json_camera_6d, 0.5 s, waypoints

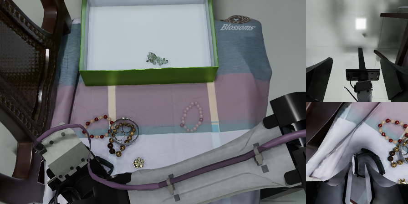R -127 131 652, -44 -33 83, 79 -58 19, 22. L -501 -199 502, -1 -10 100, 100 -6 0, 87. Camera 698, 0 -36 -93
{"right": {"position": [-0.127, 0.131, 0.652], "rotation": [-0.422, -0.743, -0.519, 0.791, -0.582, 0.190], "gripper": 0.022}, "left": {"position": [-0.501, -0.199, 0.502], "rotation": [-0.056, -0.993, -0.099, 0.998, -0.056, 0.002], "gripper": 0.087}}

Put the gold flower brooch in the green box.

{"right": {"position": [-0.036, 0.100, 0.656], "rotation": [-0.579, -0.814, -0.051, 0.789, -0.574, 0.219], "gripper": 0.044}, "left": {"position": [-0.501, -0.199, 0.502], "rotation": [-0.055, -0.993, -0.100, 0.998, -0.056, 0.002], "gripper": 0.087}}
